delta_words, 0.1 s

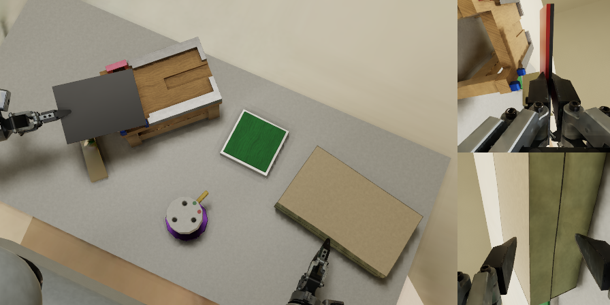R 204 1282 105, 38 42 82, -18 91 -38, 59. L -339 1166 377, 95 13 30, 19 -96 -20, 5. Camera 1380, 0 97 24, 100 0 0

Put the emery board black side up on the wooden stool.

R right 1 down 1 near 1 tipaway 0 open 1 L left 23 down 33 away 10 tipnear 9 ccw 3 tipright 6 close 5
